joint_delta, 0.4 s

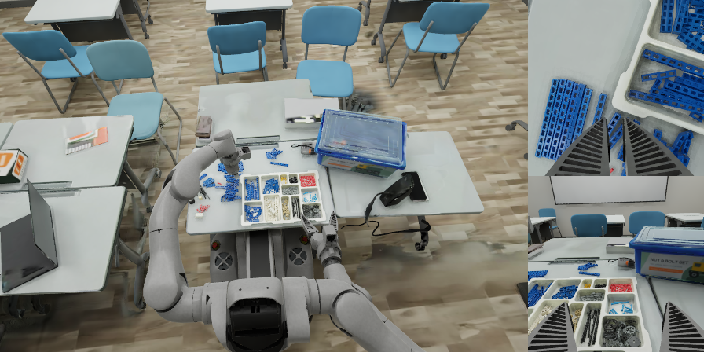R joints -167 -43 22 -164 40 -8 -35, 362 -249 158, 93 2 -37, 2 -100 -3, 119. L joints -19 6 132 -54 -70 45 -45, 645 96 47, 13 -4 -99, -94 -33 -11, 18. Camera -129 -33 1271, 53 -1 -85, -5 -100 -3

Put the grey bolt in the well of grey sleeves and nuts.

L509500502509502495500500
